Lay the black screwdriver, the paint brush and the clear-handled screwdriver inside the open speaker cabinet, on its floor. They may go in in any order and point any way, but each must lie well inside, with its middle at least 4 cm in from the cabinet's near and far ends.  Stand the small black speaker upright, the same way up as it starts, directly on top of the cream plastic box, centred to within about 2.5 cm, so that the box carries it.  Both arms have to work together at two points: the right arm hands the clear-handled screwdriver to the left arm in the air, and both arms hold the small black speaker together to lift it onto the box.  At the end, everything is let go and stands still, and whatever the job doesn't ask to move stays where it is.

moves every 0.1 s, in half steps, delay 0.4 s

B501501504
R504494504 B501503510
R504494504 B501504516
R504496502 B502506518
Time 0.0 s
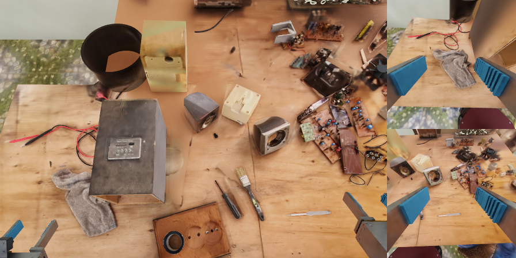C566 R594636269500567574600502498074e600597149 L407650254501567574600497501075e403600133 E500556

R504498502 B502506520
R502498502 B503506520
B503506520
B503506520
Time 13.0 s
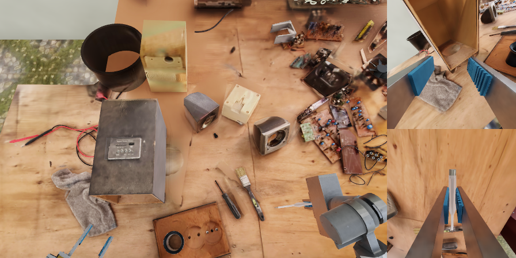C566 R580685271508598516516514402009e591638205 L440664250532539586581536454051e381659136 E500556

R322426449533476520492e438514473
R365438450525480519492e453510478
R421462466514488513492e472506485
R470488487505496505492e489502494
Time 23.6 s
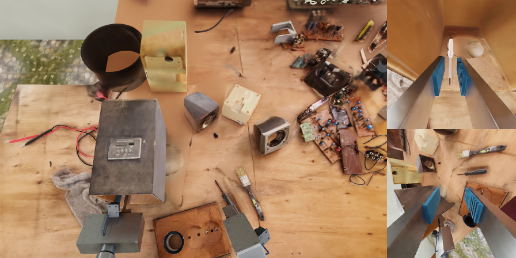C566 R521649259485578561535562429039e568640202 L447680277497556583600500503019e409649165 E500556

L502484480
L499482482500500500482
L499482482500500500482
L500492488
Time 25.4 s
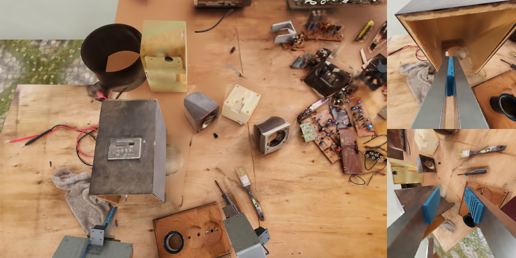C566 R521649259485578561535562429039e568640202 L450651261506558582599509487000e410648166 E500556

hold
hold
hold
hold
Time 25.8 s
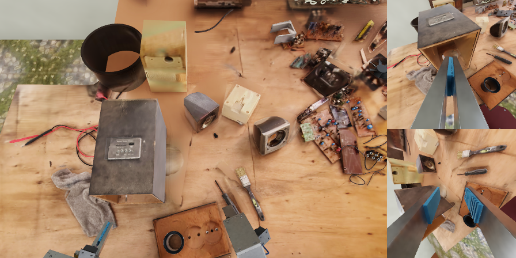C566 R521649259485578561535562429039e568640202 L453639254514559580595515472000e411645170 E500556

L503498505501504506500e501496506
L511488518504512521500e502482521
L520476536511522541500e504466535
L526464549515530555500e504450547
L524454557515532566500e507438554
L520448560516530570500e509430552
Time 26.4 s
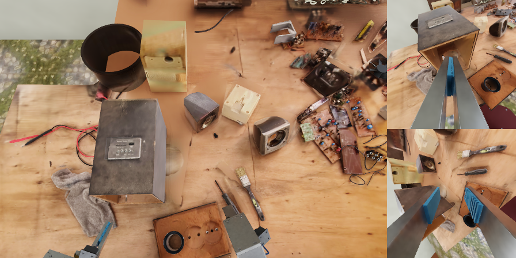C566 R521649259485578561535562429039e568640202 L453638254514558580593520469000e411643171 E500556

L514448557514528568500e508430546
L507450550512524561500e508436538
L503458539508516548500e507448528
L500474524505510529500e505468515
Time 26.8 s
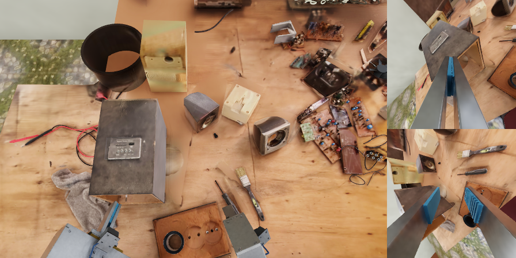C566 R521649259485578561535562429039e568640202 L458631265506555583566560455000e412633180 E500556

L501490508502504511500e501490506
hold
hold
hold
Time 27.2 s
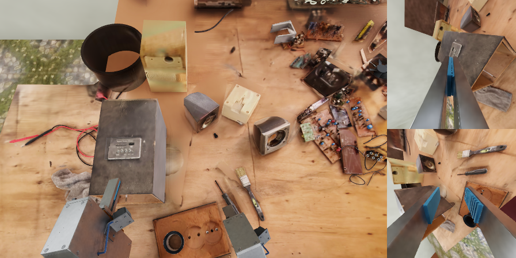C566 R521649259485578561535562429039e568640202 L459621275498550586530583453000e414621187 E500556

hold
R501502504500498498500e502502500
R502506513505494495500e512504500
R504512525512486492500e529510497
R510518536517478487500e544516494
R513522543520474481500e552516491
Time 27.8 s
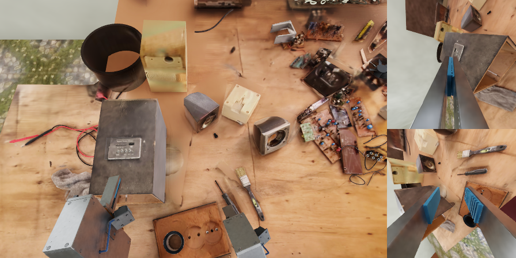C566 R521649259485578561536561430039e569640202 L459621275498550587527584453000e414620188 E500556

R514526545523470476500e561516488
R517530544526464470500e568516484
R519538540529458464500e577514479
R519544532529456462500e582512474
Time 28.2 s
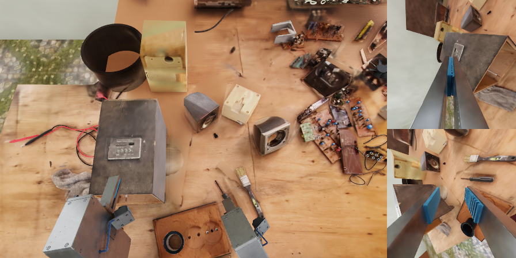C566 R522651265483573566549564441039e576642201 L459621275498550587527584453000e414620188 E500556

R518550524527454460500e583508470
R518554511525452460500e581502468
R517556497525450460500e579498465
R517560487523450459500e575494465
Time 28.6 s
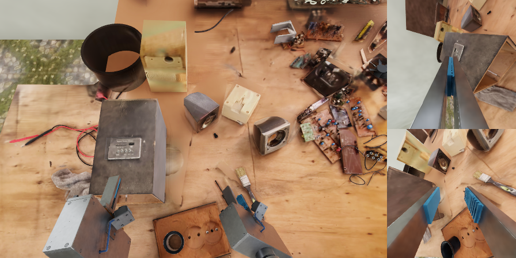C566 R525658274478563574577558473039e590644197 L459621275498550587527584453000e414620188 E500556

R516560476521454463500e569490468
R515556470516458468500e558488470
R514552466513462472500e550488472
R512544468510470477500e541488477
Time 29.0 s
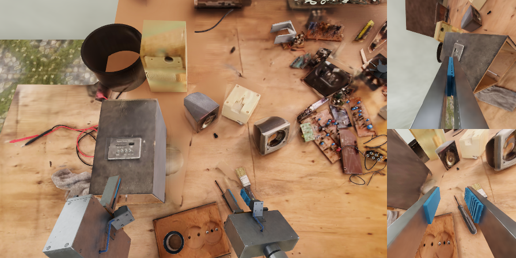C566 R528669276468556576593532516039e607645190 L459621275498550587527584453000e414620188 E500556

R511534473509476483500e529490483
R507520485506486491500e518494489
R503510494e507498497
hold
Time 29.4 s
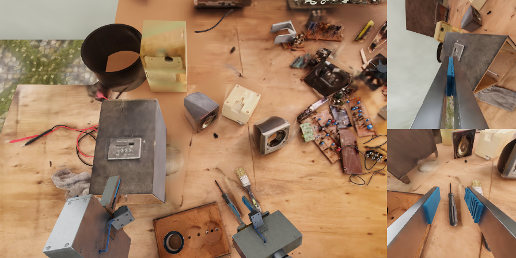C566 R530680269458556571588507546039e619642184 L459621275498550587527584453000e414620188 E500556

hold
hold
hold
R500510500
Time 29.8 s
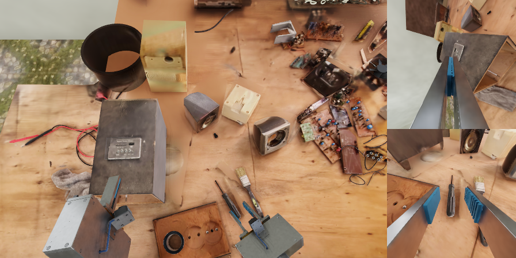C566 R531684266455556569584500554039e622641182 L459621275498550587527584453000e414620188 E500556

R500520500500502500500
R498526500
R496526499500502500500
R496524499500504500500
R496526497
R498524498
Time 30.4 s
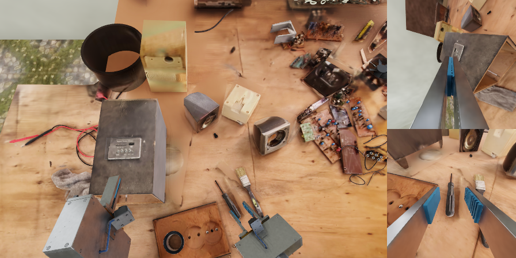C566 R532686267456556570584500554039e622642182 L459621275498550587527584453000e414620188 E500556

R500520500
R500520500
R500520500
R498520500
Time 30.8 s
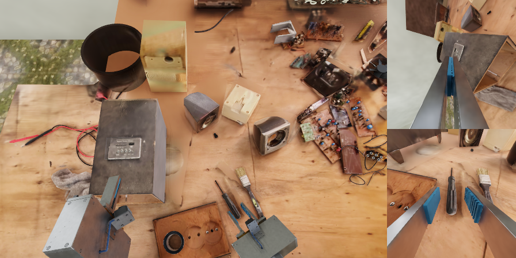C566 R531692266457556571585500552039e619645180 L459621275498550587527584453000e414620188 E500556

R498520500
R500512500
R500504500
R500502498498500500461
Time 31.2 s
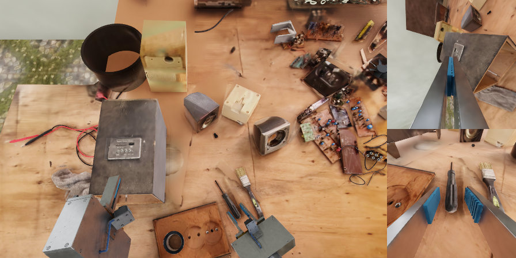C566 R531696266457556571585500552039e618646178 L459621275498550587527584453000e414620188 E500556

R500502500500500500461
R500502500500500500482
R502502500500500500482
R500502500500500500482
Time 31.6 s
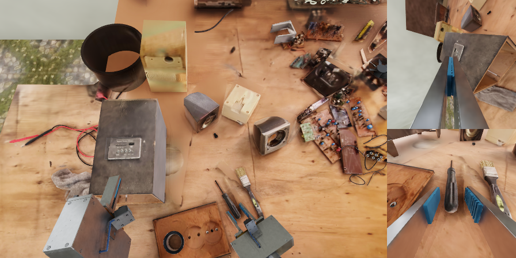C566 R531697266457556571585500552029e618647178 L459621275498550587527584453000e414620188 E500556

R500490500
R500476500
R500472500
R500472500
R500472502
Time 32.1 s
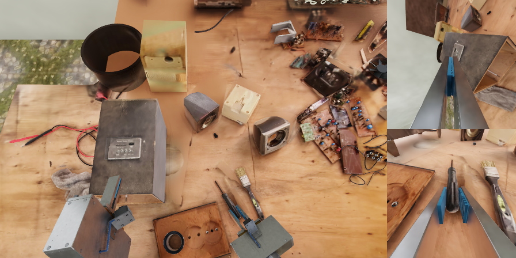C566 R530697266456556571585500553018e618647178 L459621275498550587527584453000e414620188 E500556

R502472502
R502472500
R500472500
R500484502
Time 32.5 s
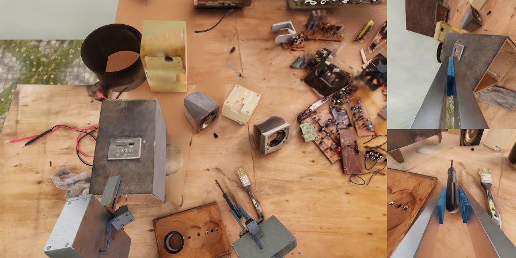C566 R531692266457556570585500552018e619645179 L459621275498550587527584453000e414620188 E500556

hold
hold
hold
hold
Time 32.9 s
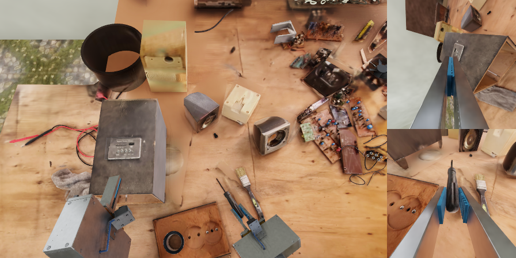C566 R531685266457556570585500552018e620643182 L459621275498550587527584453000e414620188 E500556

R485494495e495500507
R447472478500492500490e481496529
R406446457503482496490e466488553
R389434438505476493490e453478573
R392432420506472487490e443466581
R414440414510470479490e441456581
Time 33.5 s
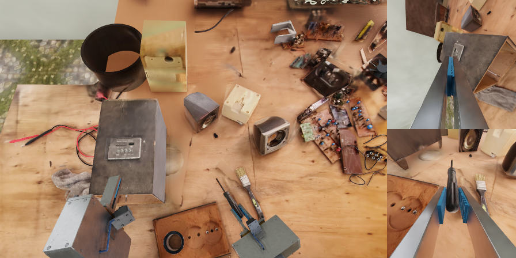C566 R530685266458557571586500552018e620642182 L459621275498550587527584453000e414620188 E500556

R441454421510472475490e445452572
R468470438510480479490e456458555
R486484463508488487490e472472532
R496494487503496494490e490488512
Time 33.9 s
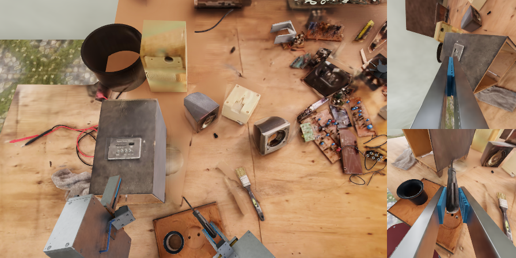C566 R507671251449558563573491567018e610637198 L460621275498550587527584453000e414620188 E500556

hold
hold
hold
hold
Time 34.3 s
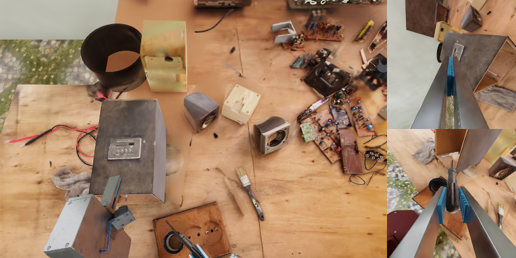C566 R501665239448561560562478575018e602629208 L459621275498550587527584453000e414620188 E500556

B500503506
B500506511
B501508515
B501509517
B501509518
B500509518
